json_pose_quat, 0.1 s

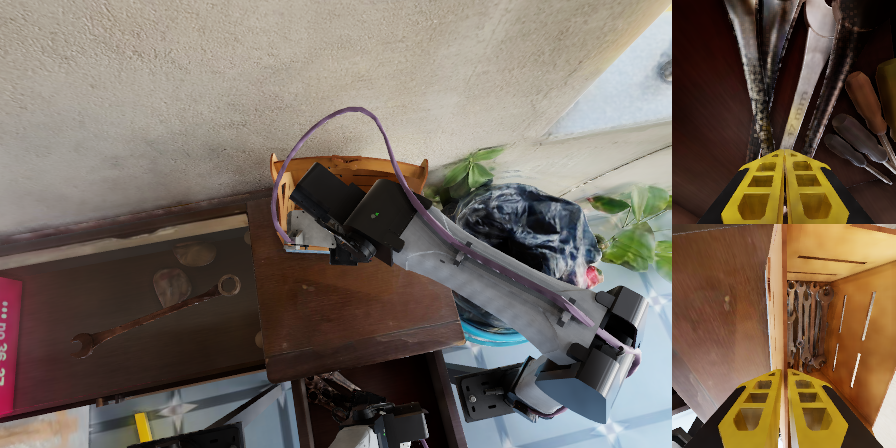R 318 -40 149, 26 8 -96, 95 -21 24, 5. L -5 -22 -109, 0 -4 -100, -89 46 -1, 0. Camera 141 6 758, 31 -6 -95, -19 -98 0
{"right": {"position": [0.318, -0.040, 0.149], "rotation": [0.051, 0.768, 0.625, 0.130], "gripper": 0.005}, "left": {"position": [-0.005, -0.022, -0.109], "rotation": [0.011, 0.519, -0.854, 0.015], "gripper": 0.000}}

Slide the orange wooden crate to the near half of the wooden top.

{"right": {"gripper": 0.000}, "left": {"position": [-0.005, -0.019, -0.107], "rotation": [0.014, 0.520, -0.854, 0.008]}}
